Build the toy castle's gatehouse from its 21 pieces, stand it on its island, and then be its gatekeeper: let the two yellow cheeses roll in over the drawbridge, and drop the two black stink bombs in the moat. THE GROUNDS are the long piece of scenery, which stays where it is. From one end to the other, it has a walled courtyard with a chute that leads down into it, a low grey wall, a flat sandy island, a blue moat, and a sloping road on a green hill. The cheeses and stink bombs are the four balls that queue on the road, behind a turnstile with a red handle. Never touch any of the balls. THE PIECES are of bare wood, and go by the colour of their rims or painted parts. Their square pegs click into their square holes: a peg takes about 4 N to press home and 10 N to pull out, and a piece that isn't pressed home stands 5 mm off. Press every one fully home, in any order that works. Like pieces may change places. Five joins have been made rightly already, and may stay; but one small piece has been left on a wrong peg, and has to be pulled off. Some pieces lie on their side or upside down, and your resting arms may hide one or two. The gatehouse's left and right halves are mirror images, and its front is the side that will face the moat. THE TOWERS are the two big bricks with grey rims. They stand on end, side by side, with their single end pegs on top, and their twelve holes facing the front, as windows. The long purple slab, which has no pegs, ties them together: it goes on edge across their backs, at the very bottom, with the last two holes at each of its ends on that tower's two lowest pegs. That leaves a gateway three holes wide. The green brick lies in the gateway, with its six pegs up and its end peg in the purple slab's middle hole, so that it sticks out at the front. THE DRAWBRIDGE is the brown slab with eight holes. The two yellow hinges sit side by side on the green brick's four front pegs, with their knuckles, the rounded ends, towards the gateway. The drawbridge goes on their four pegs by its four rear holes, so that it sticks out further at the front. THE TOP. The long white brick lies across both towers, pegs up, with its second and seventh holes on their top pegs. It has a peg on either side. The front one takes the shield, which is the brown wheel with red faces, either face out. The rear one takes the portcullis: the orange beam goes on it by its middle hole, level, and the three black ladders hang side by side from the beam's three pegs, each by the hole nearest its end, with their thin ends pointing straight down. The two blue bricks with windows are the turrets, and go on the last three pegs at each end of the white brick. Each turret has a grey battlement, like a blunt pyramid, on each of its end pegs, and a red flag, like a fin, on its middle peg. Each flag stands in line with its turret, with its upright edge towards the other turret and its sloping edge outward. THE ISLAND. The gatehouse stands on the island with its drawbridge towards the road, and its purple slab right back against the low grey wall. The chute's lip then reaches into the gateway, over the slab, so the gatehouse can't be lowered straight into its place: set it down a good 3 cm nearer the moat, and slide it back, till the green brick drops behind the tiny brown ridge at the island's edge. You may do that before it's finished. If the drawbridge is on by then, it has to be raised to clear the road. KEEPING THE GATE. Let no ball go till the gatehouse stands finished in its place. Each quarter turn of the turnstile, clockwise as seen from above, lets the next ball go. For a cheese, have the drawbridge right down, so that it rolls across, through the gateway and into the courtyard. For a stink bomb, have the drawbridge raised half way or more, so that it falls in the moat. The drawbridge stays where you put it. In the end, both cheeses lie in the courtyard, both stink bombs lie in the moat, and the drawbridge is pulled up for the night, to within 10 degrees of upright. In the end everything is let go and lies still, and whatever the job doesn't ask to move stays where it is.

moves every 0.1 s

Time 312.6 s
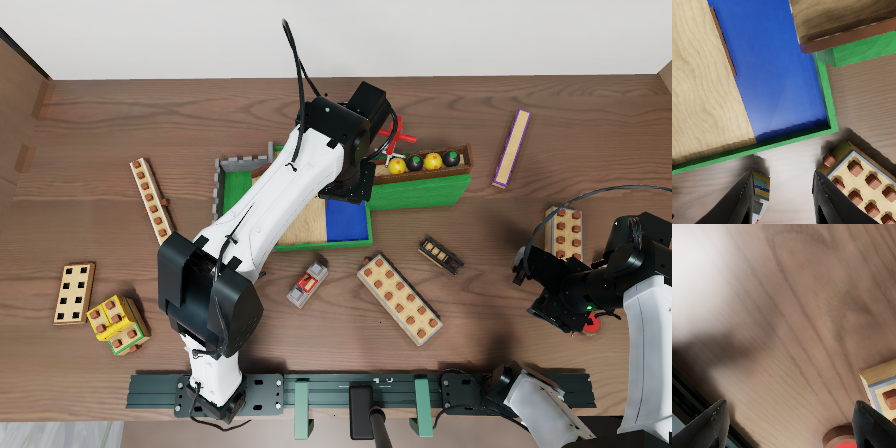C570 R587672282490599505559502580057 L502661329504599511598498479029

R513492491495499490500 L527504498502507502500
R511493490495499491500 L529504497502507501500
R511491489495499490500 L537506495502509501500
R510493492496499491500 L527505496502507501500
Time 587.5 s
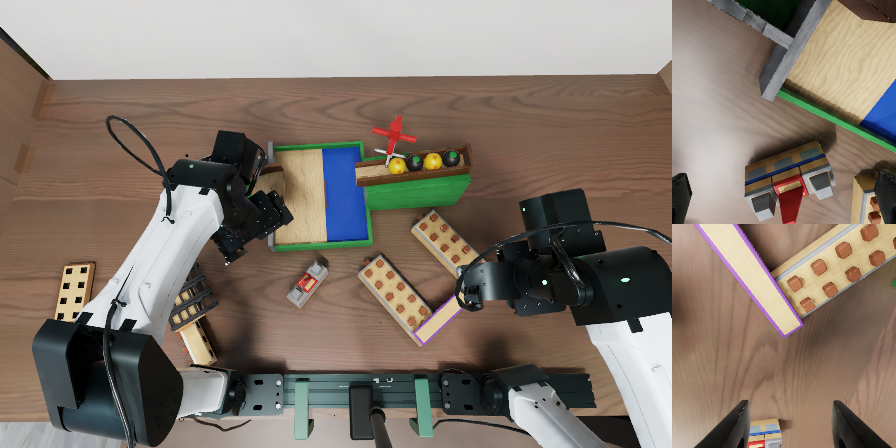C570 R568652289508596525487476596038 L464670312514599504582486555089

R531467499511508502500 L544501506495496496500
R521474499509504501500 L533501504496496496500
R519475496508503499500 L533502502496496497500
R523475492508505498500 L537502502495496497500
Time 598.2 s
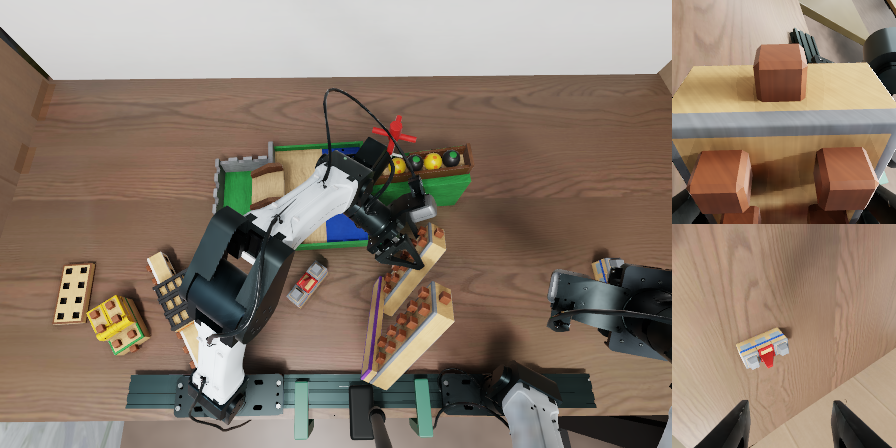C570 R591631279524586544510453587038 L535667301576543451480444419063

L502458514517507469490
L501459514518507469490
L500460514518506470490
L499460514519506470490
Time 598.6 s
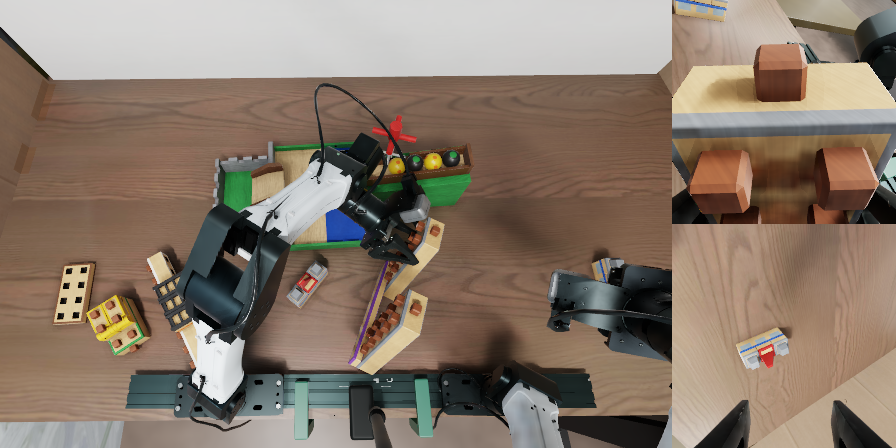C570 R591631279524586544510453587038 L534664304580537452464466413063

L498462513519506471490
L497464513519505471490
L496469511518505474490
L495472509515504478490
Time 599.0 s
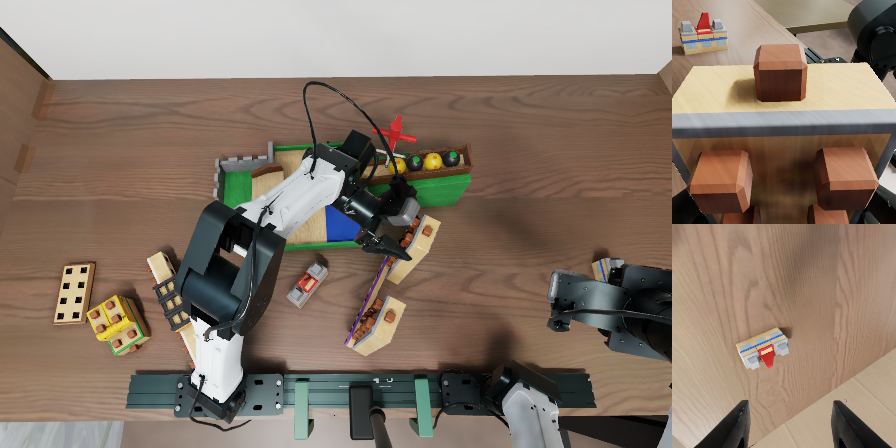C570 R591631279524586544510453587038 L532663305582533453454490412063

L496474507510502482490
L498476506506501485490
L498478504501500489490
L498481503499499491490
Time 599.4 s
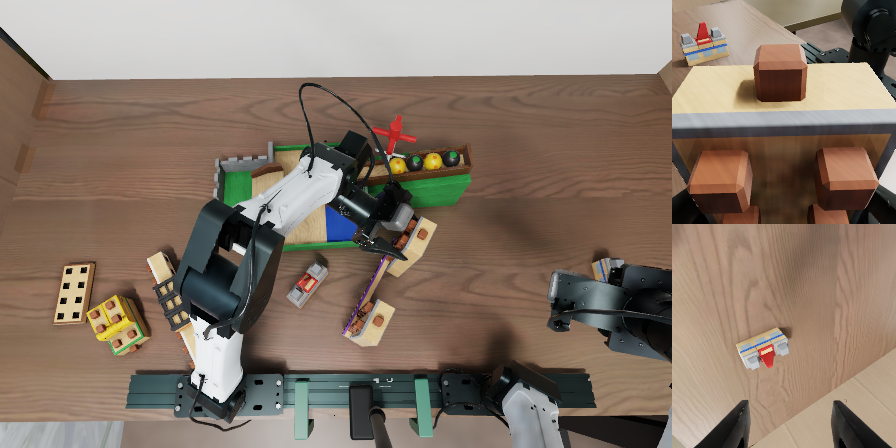C570 R591631279524586544510453587038 L531663306582533453450500413063

L498484503497498492490
L498484503497498493490
L498482503496498493490
L499480504497498492490
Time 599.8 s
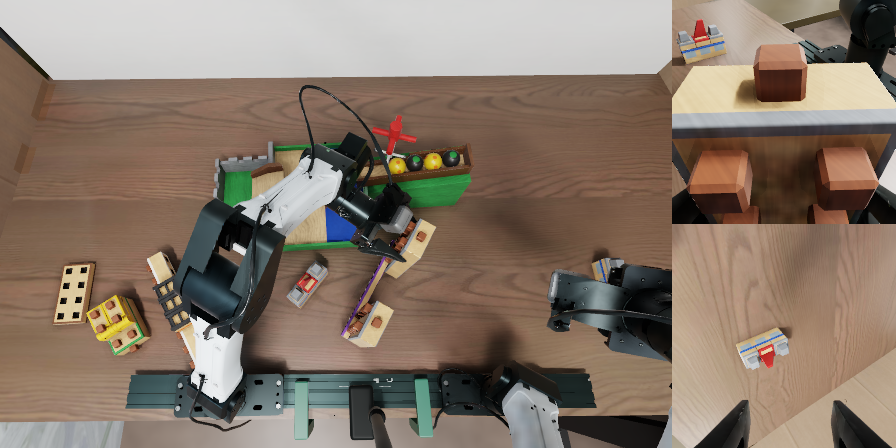C570 R591631279524586544510453587038 L531664305582534453450500413063

L499480504497498492490
L499480504496498492490
L499480504496498492490
L499480504496498492490
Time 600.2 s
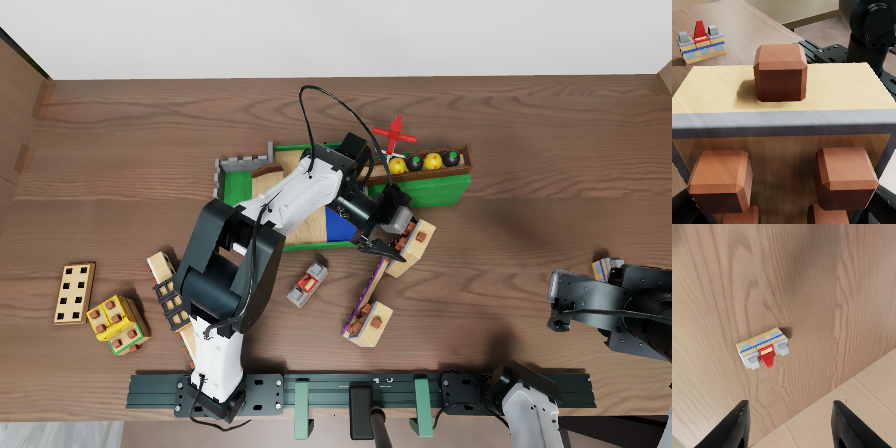C570 R591631279524586544510453587038 L531664305582534453450501414063

L499480504496497492490
L499480504496497492490
L499479504495497493490
L499476504495497493490
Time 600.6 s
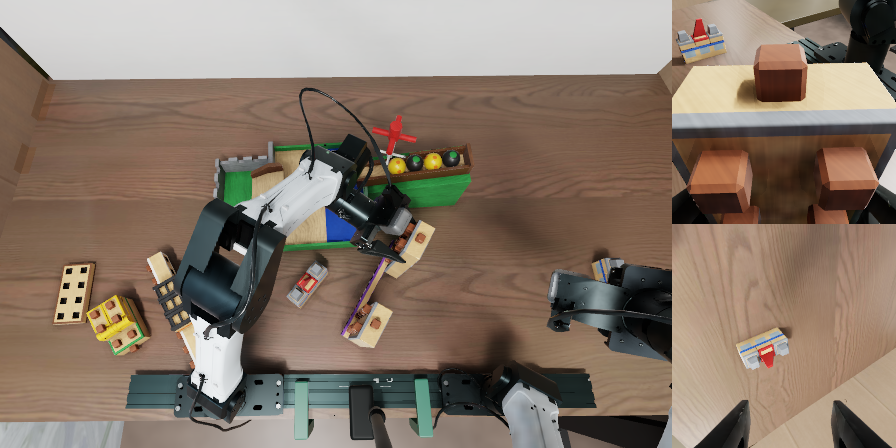C570 R591631279524586544510453587038 L531665305582534453450502414063

L499476505495497493490
L499476505495497493490
L499476505495497493490
L499476505495497493490
L500476505495497493490
L500476505495497493490
L499476505495498493490
L499476505495498493490
L500476506496497492490
L502475509499497491490
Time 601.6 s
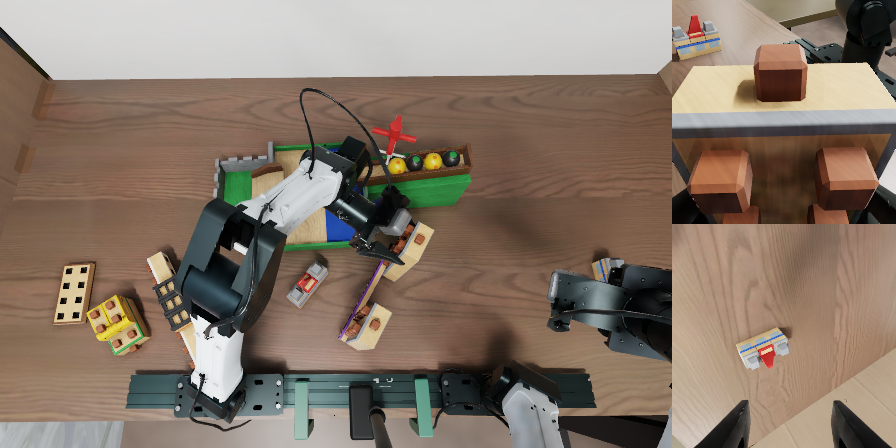C570 R591631279524586544510453587038 L531665304581534452450499414063

L501475508498497491490
L500475506496497492490
L500475505496497492490
L500475505496497492490
L500475505496497492490
L500475505496497492490
L500475505495497492490
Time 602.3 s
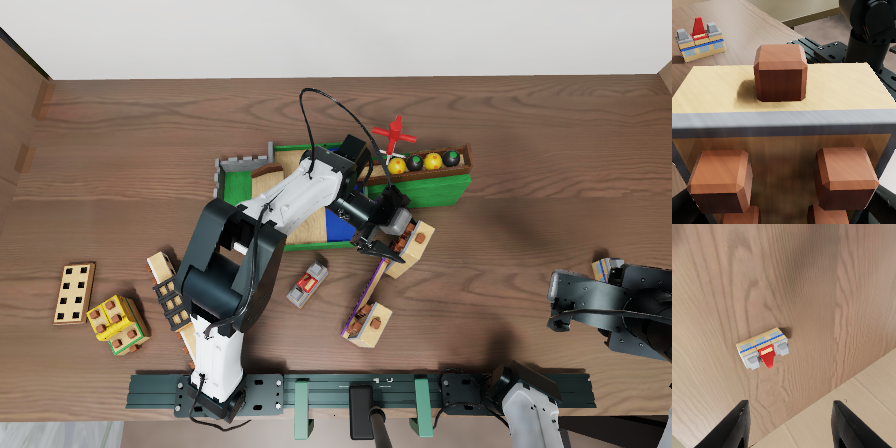C570 R591631279524586544510453587038 L531665305581534453450501414063

L499475504495497493490
L500475504495498492490
L500475505496498492490
L500475505496497492490
L501475506497497492490
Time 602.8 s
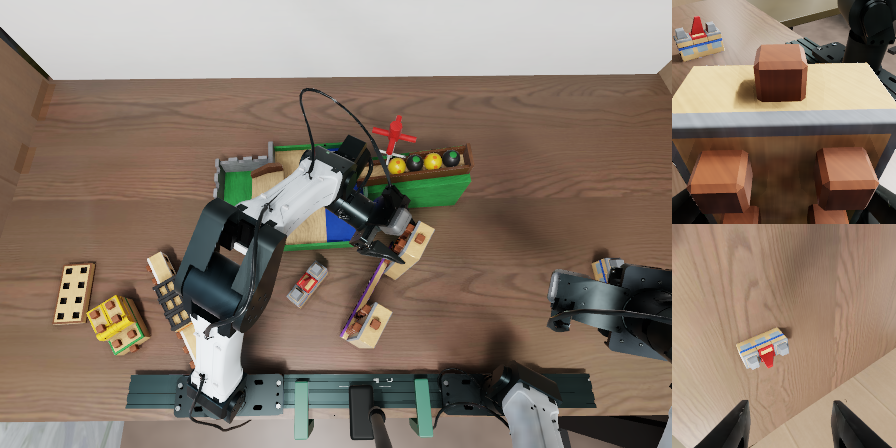C570 R591631279524586544510453587038 L531665305581534453450500414063

L500470507496497492490
L499465507496498492490
L499465507496498492490
L502466510499497490490
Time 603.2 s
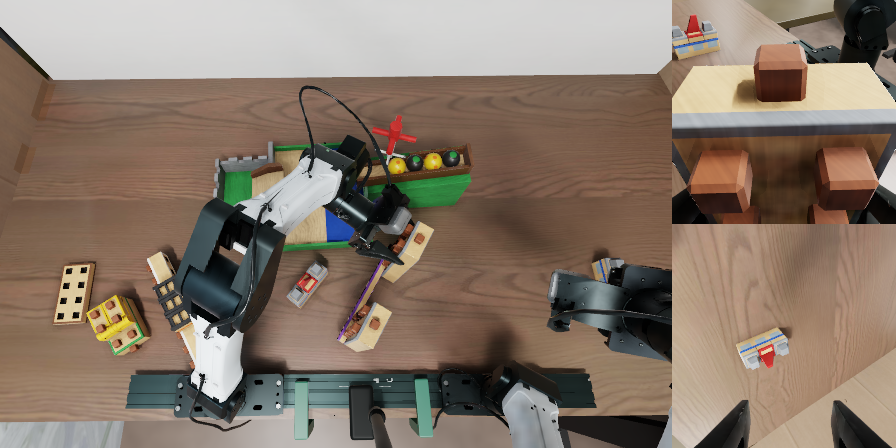C570 R591631279524586544510453587038 L530664304581534452450497414063

L503472511501497490490
L502476509499497490490
L502477506498497491490
L501479505497497492490
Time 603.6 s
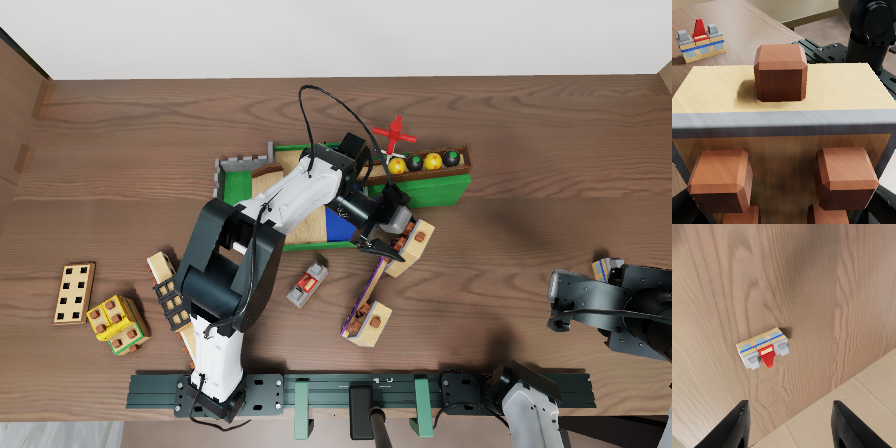C570 R591631279524586544510453587038 L531665306582534453450502414063

L500479503495497492490
L500477502494498493490
L500476503495498493490
L500476504495498492490
